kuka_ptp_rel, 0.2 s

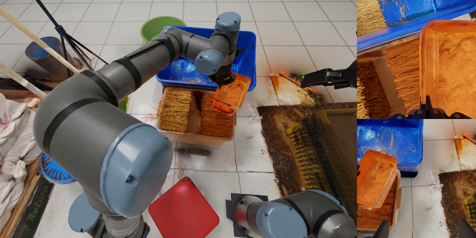R joints -73 -54 -112 -78 81 16, 372 -380 671, 47 -3 -88, -3 -100 2, 87. L joints -117 -118 -77 -71 83 -4, 549 -162 439, 2 -14 -99, -40 -91 13, 3. Camera 71 -3 1015, 44 5 -89, 6 -100 -3

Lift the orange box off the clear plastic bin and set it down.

L: PTP_REL {A1 0.93, A2 0.50, A3 -0.73, A4 0.12, A5 -0.07, A6 0.93}
L: GRIP(0.1)
